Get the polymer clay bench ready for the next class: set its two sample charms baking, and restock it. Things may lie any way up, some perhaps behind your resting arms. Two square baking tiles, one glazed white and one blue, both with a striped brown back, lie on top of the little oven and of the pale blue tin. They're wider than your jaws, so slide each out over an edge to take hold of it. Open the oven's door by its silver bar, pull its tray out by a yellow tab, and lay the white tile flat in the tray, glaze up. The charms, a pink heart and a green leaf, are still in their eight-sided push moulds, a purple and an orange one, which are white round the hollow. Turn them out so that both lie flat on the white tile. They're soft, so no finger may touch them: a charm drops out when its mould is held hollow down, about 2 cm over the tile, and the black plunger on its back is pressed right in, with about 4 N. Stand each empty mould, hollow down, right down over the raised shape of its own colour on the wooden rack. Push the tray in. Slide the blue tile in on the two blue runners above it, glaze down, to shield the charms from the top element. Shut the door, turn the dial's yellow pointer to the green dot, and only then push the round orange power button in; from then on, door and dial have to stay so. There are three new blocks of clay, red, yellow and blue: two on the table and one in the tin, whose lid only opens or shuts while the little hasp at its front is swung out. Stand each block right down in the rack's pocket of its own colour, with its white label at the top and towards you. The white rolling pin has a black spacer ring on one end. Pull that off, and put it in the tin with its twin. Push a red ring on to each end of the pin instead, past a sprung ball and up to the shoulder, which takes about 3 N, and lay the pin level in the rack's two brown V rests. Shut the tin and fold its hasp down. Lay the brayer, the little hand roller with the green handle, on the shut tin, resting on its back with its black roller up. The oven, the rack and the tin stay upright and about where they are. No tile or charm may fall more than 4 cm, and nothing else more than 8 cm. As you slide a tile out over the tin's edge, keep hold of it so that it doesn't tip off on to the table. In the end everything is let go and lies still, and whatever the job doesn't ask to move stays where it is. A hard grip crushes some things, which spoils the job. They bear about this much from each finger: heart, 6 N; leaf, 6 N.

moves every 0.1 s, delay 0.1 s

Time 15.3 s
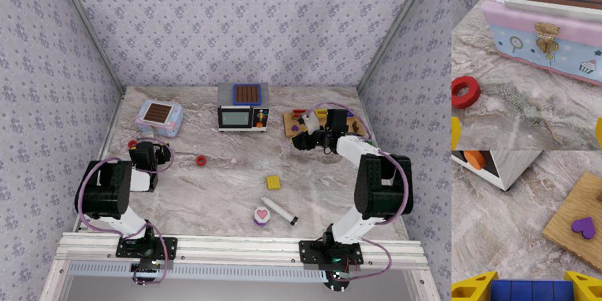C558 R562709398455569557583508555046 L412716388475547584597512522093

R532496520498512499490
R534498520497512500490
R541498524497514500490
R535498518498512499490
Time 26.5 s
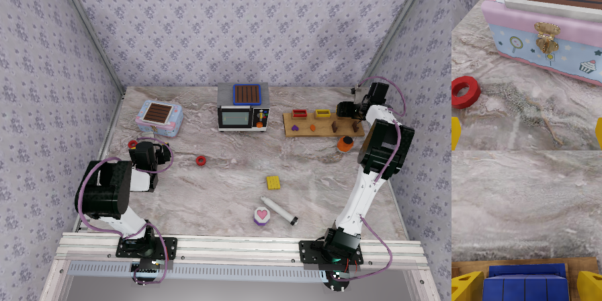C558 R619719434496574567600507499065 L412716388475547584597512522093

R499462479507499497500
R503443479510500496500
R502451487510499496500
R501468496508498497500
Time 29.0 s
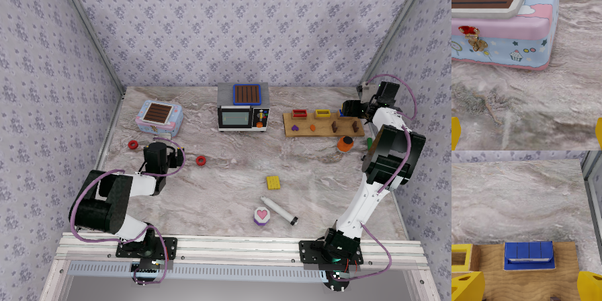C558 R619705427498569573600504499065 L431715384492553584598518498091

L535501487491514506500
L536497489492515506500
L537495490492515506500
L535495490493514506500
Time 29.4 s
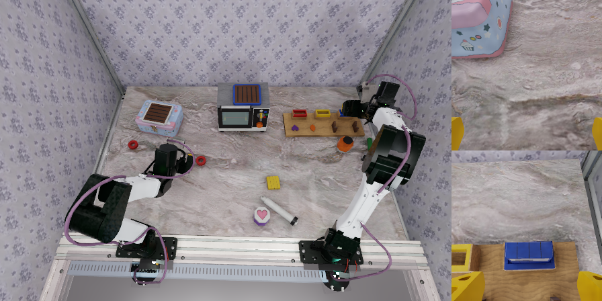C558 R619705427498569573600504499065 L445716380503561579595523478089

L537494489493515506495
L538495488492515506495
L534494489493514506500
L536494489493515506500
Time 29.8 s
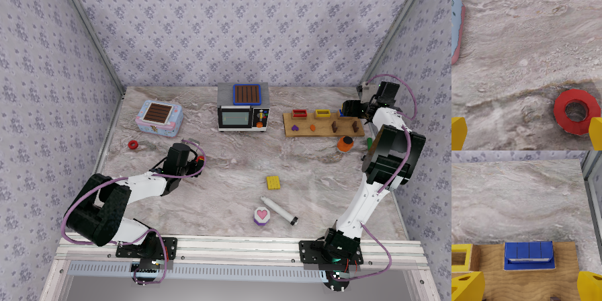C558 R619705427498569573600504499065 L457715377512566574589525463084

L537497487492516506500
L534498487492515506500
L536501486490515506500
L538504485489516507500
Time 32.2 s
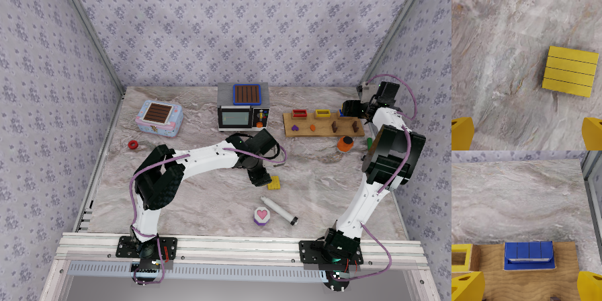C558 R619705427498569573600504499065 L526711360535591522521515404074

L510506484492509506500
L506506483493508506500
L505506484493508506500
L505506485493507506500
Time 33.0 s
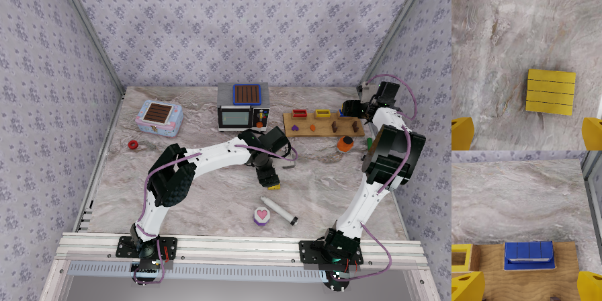C558 R619705427498569573600504499065 L532711358534593516512512401074

L497506487495504505500
L497506488495503504500
L498506490495503504500
L498506490495503504500
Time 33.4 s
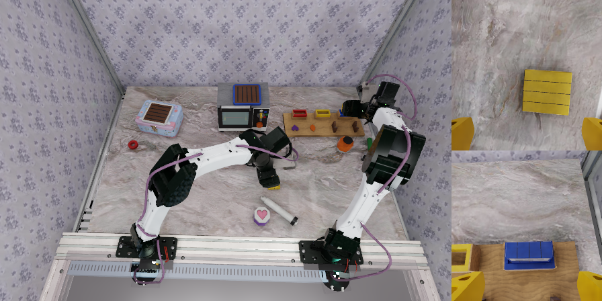C558 R619705427498569572600504499065 L532712357532594514511511401074

L498505491496503503500
L497504493497502502500
L498502496
L499501499
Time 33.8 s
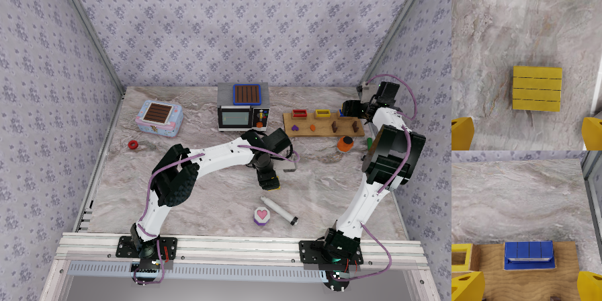C558 R619705426498569572600504499065 L531713355531595510508508401074

hold
hold
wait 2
L504512499499500502490
L508521498498501503490
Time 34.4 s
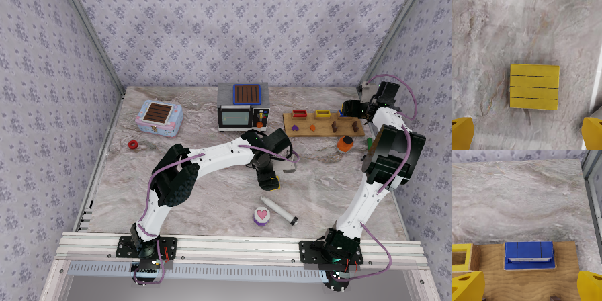C558 R619705426498569572600504499065 L532714355530595509508507401067

L508522498498501503494
L507521498499501503500
L507514500499501502500
L508511502
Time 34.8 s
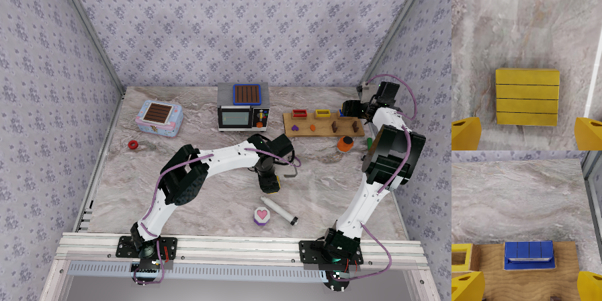C558 R619705426498569572600504499065 L533722354525596506506505400064

L507511502
L504508501500500501500
L505507501
L506506502
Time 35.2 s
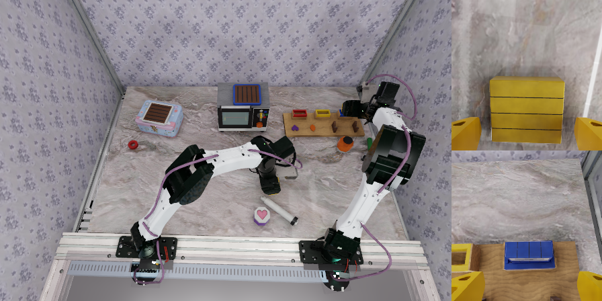C558 R619705426498569572600504499065 L534725354524597506506504400064

L505506501500500500500
L506507502
L506507502500500500500
L505505501
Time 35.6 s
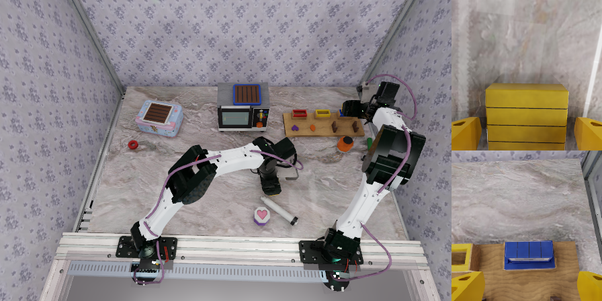C558 R619705426498569572600504499065 L535728354523597505506503400064

L505502501
L504500500
L503499501
L503499500
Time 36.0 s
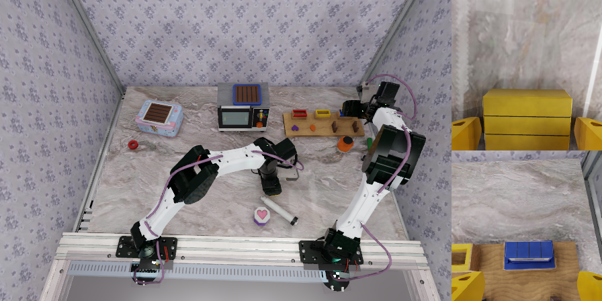C558 R619705426498569572600504499065 L535728354523597505506504400064

L503499501
L503499501
hold
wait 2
L500501500500500500487
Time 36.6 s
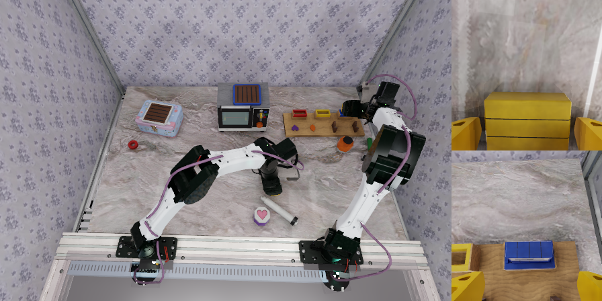C558 R619705426498569572600504499065 L536728354523597505506504400064

L500500500500500500487
L500500500500500500480
L500500500500500500486
R503498501500501497500 L500500500501500500489
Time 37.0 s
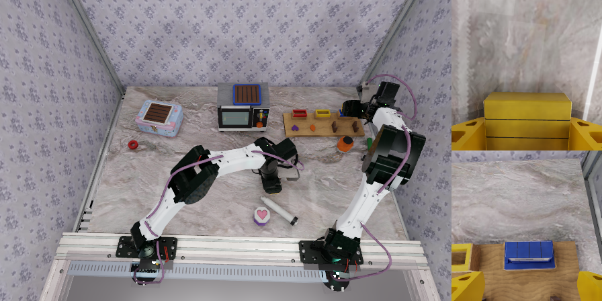C558 R619705426498569572600504499065 L536728354523597505506504400049

R506497503501501495500 L501500500501500500489
R486483500504498492500 L502487498501500496489
R466469497506494489500 L504473496501501493490
R449456491510491486500 L503461497498500488490
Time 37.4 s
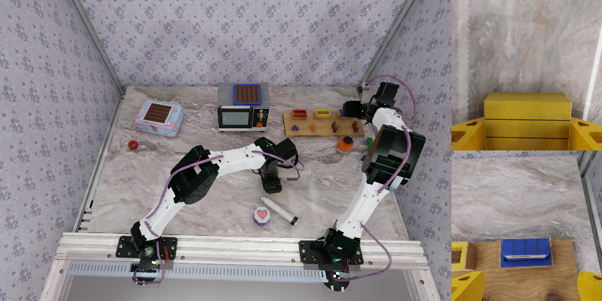C558 R614706424500571570600500500065 L536728353524597504505503400049

R440438493515488484500 L502448499495499483490
R450437493517490485500 L499445503492498481490
R463445493517493487500 L498449507491497481490
R471457492514495489500 L495459510489496483490
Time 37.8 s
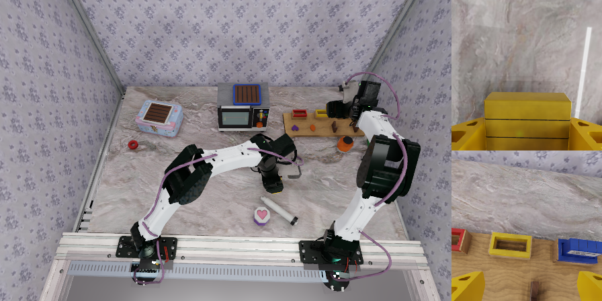C558 R595692419497564577599489512065 L536718353536593496506493400049

R481469495511496491500 L495471506491497487490
R479468494512496491500 L495472503490497488490
R476465490513495491500 L495469502489497487490
R470461486514494491500 L493465504488496485490
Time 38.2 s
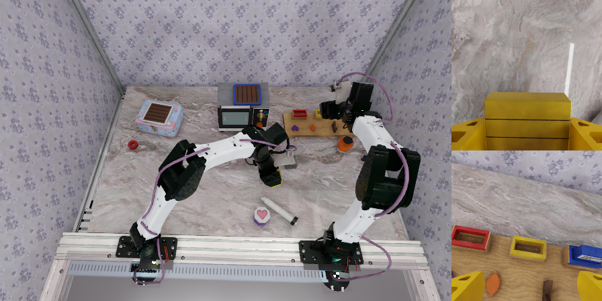C558 R587689415497561579597484517065 L535715355543589486507482402049

R476461492514495492500 L492467505491496487490
R477462490515496492505 L492465505491496487490
R477466486515496492505 L494464504490497486490
R472467480514495492500 L494462505489497484490
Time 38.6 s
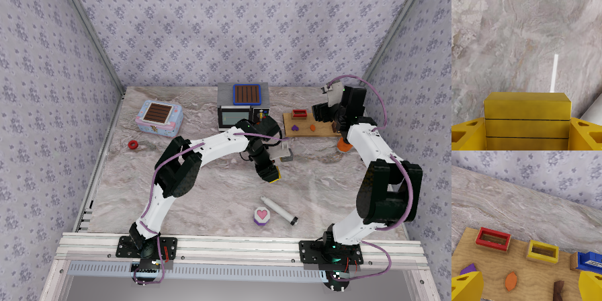C558 R579684410496556582595478520070 L534713357550584480509472404049

R479466487514496494500 L494465505491497487490
R480464486515496494500 L494463505491497486490
R480467482516496494500 L495462504491497485490
R474469475516495493500 L494459505490497484490
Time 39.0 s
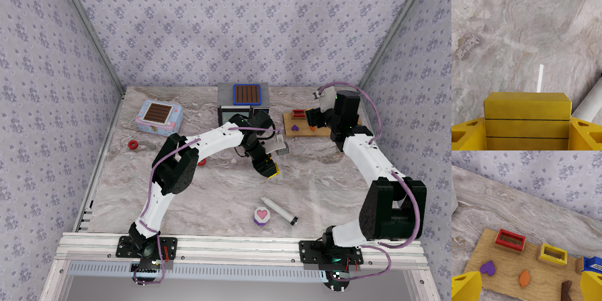C558 R571679403493551586593472524070 L532710359557577473509461408049

R480470483515496494500 L494462505492497486490
R483468483516497495500 L494461506492497485490
R484471479516497495500 L494460505492497484490
R478473471517495495500 L494458506491497483490
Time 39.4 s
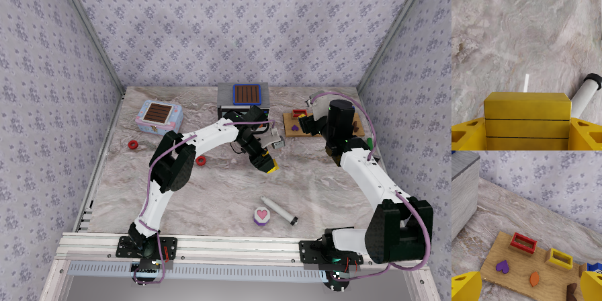C558 R563676395490544589590466527070 L531706361564569467508451413049

R483472479516496496500 L494462505493498485490
R486472478517496497500 L494461505492498485490
R486476475517496498500 L493461505491498484490
R482480467518495498500 L492459506490498483490
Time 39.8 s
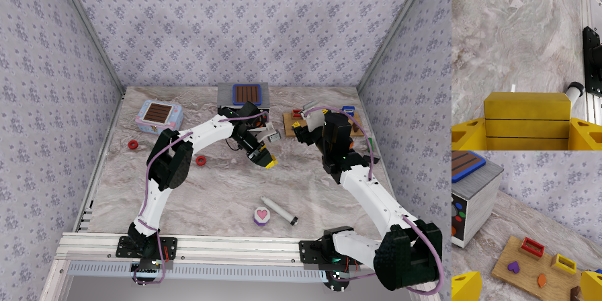C558 R556673385485537592587461530070 L530702363571560463506442419049

R486478476516496499500 L493463506493498485490
R485480479515495500505 L492465505492498486490
R483486478514494501505 L492465504491498485490
R477493471513491502500 L491464504489498485490
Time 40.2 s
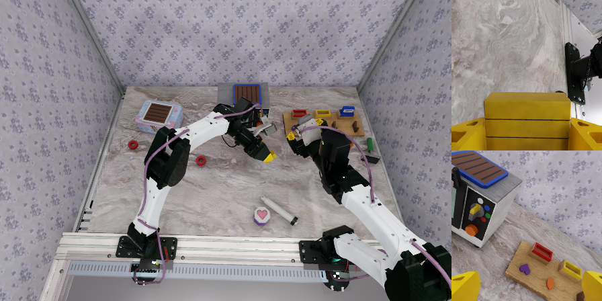C558 R550673376477529593584457534074 L529697366577549460502434425049

R481490477512493502500 L491467504491498486490
R480489481512493503500 L490467505492498486490
R477491481512492503500 L489467504492499486490
R474496478511490503500 L488466505492498486490
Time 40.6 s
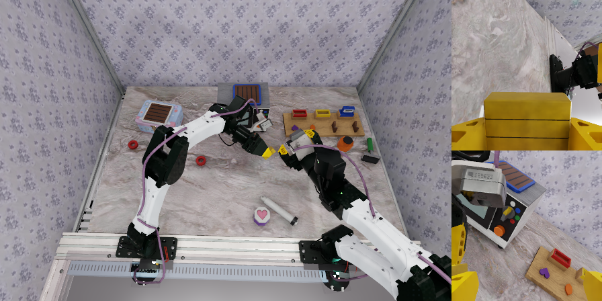C558 R540678366465525590579456543074 L527694368582537457499425434049

R479493483510492503500 L489467505494499487490
R484489486510494504500 L491472502497499490490
R487488488510495504500 L493473500501500492490
R488489487510495504500 L493477498502500494490
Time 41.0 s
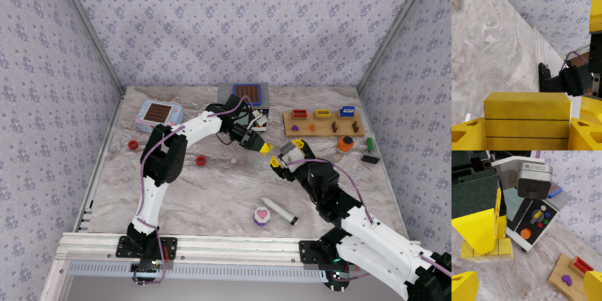C558 R534682361457523587575456549074 L527693370584531457497422438049

R490488489510495504500 L493479498503500495490
R491487492509496504500 L493479498503500495490
R493485494509497505500 L492480498504500495490
R493484495508498505500 L492480498504500496490
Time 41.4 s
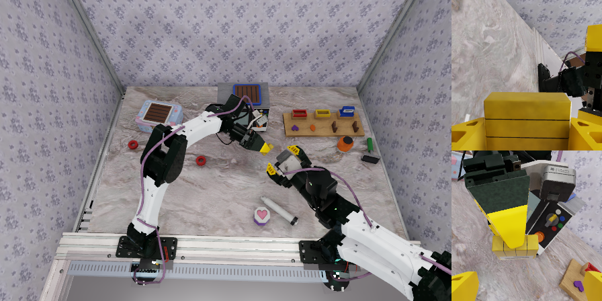C558 R531684357451521585572455553074 L527693369584531457497422438049

R494485495508498504500 L492480499504500496490
R494485495508498504500 L492481499504499496490
R495486495508498504500 L492481499504499496490
R496485496507499504500 L492482499504499496490
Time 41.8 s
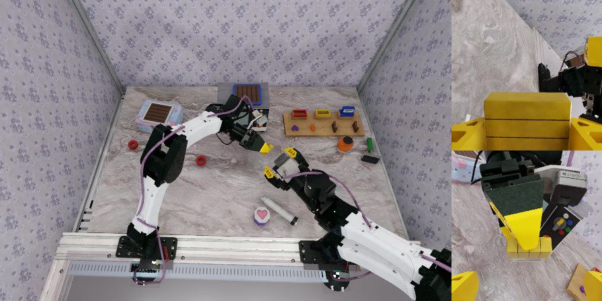C558 R529685355449521583570455555074 L526693369584531457497422437049

R498484498507500504500 L493480499504499496490
R499482500507501504500 L493479500504499496490
R500483501507501504500 L493479500504499496490
R500484501507501504500 L493479500504499496490
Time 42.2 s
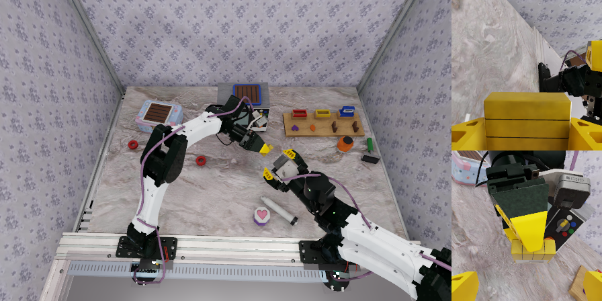C558 R528684355448519583570454555074 L526693369585531457497422437049

R500484501507501504500 L494480500504499496490
R500486501505500503500 L496485501503500497490
R500489501504500502500 L498493500
R500494501
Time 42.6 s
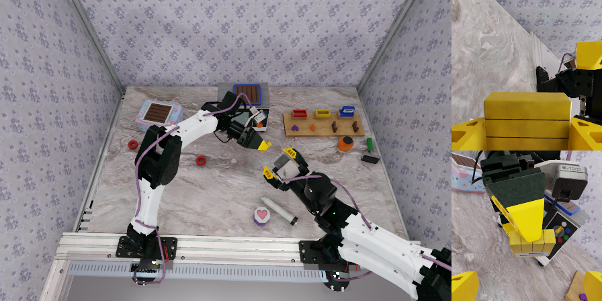C558 R528681355448514584572454552074 L525688370586531459495425434049

R500496501
hold
hold
hold
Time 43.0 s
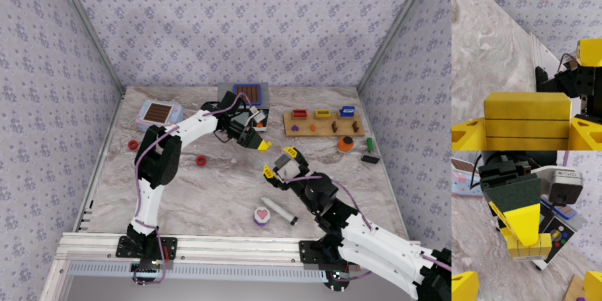C558 R528681355448513584572453552074 L525688369586530459494425434049

L500502500
L500502500
hold
L501502501
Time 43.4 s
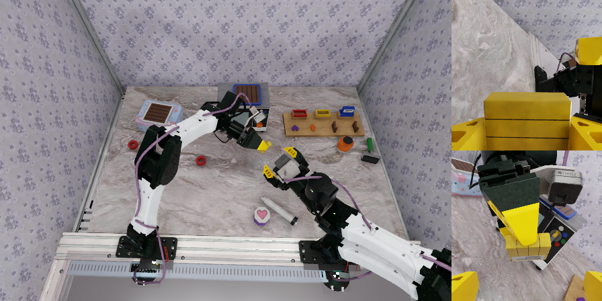C558 R528681355448513584572453552074 L524688369586530458494425434049

L501502501
L500503501
L500504501
L500504501
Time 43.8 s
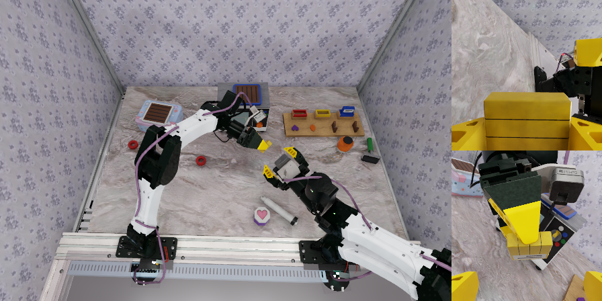C558 R528681355448513584572453552074 L524687369586530458494425434049

L495503500493497503490
L490503499486495506490
L485502497480493508490
L481502494477492509490
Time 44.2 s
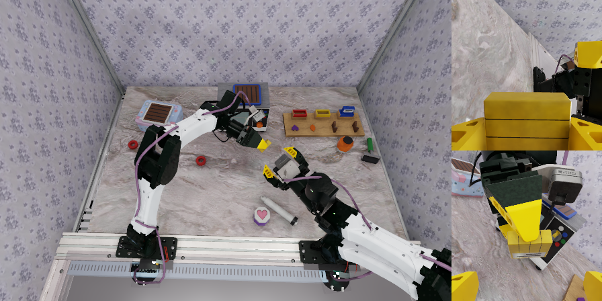C558 R528681355448513584572453552074 L523688370586530459499420440049

R501498501501501500500 L480498490475492509490
R502497502503502499500 L480491489476492509490
R496498503507501493500 L481484488477492508490
R490500504511500488500 L482482488477492507490
